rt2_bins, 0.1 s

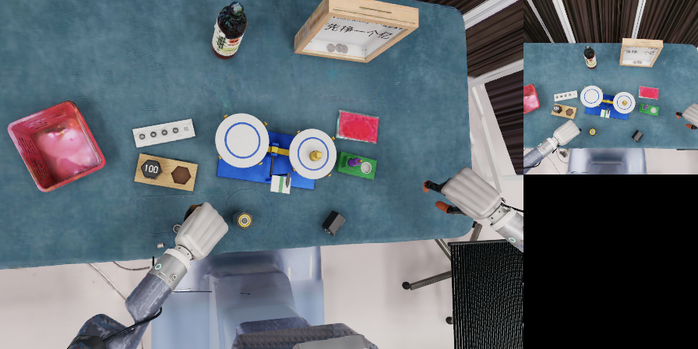R 325 -375 151, -18 19 -97, 72 69 0, 36, tips -14 94 125, -27 130 139, -29 76 89, -43 78 74, -58 79 61. L 267 175 53, -12 -8 -99, 60 -80 -1, 21, tips 5 96 118, 26 115 141, 23 80 76, 40 82 68, 57 81 60. Camera 350 246 894, 5 -25 -97, -3 -97 25

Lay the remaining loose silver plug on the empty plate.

0 128 128 128 128 128 128 158 128 128 128 128 128 128 128 128 128 128 128 128 128 128 128 127 135 125 128 128 128 175 128 128 128 128 129 128 128 128 128 128 128 128 128 128 128
